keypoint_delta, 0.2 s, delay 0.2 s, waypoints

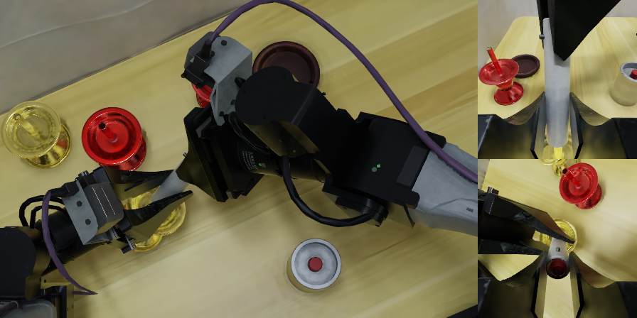R -50 767 181, -78 58 24, 54 44 71, 24. L -72 825 168, 88 -7 46, 46 1 -89, 24. Camera 958, 0 97 23, 100 0 0

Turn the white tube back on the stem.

R503497502506505509494495494 L501501500496501507501502496
